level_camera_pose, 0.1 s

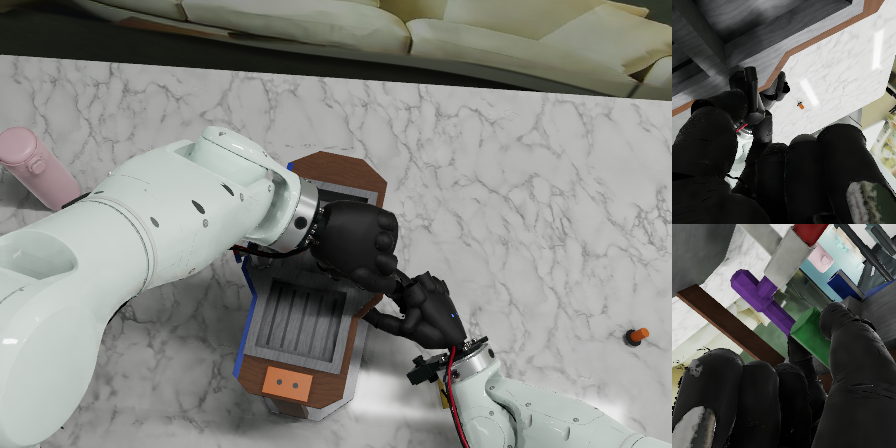R 39 942 241, -98 -16 9, -9 0 -100, 26, tips 15 -131 188, 12 -163 184, -10 -138 116, 11 -132 107, 20 -121 92. L 40 836 236, 1 96 -28, 100 0 4, 15, tips 3 140 190, 5 166 193, -10 135 108, 3 134 100, 19 124 93. Camera 1122, 0 94 34, 100 0 0
R510736310402484509491500400026t500500500i500500500m500500500r500500500l500500500 L510709309501596472600500504015t500500500i500500500m500500500r500500500l500500500

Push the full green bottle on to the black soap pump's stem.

R510733310402484509491500400000 L510709309501596472600500505000
